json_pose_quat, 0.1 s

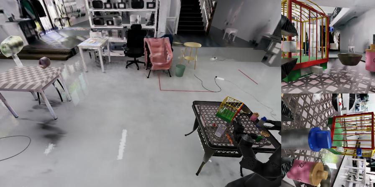R 326 -223 40, 69 66 -31, 70 -72 1, 69. L 414 40 85, 80 -60 -1, -1 0 -100, 45. Camera -163 1197 1055, 77 -23 -59, -29 -96 0
{"right": {"position": [0.326, -0.223, 0.040], "rotation": [0.219, -0.748, -0.305, -0.547], "gripper": 0.069}, "left": {"position": [0.414, 0.040, 0.085], "rotation": [0.315, -0.318, 0.634, -0.630], "gripper": 0.045}}

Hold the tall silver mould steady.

{"right": {"position": [0.330, -0.218, 0.036], "rotation": [0.219, -0.750, -0.304, -0.546]}, "left": {"position": [0.414, 0.039, 0.085], "rotation": [0.316, -0.318, 0.634, -0.630]}}
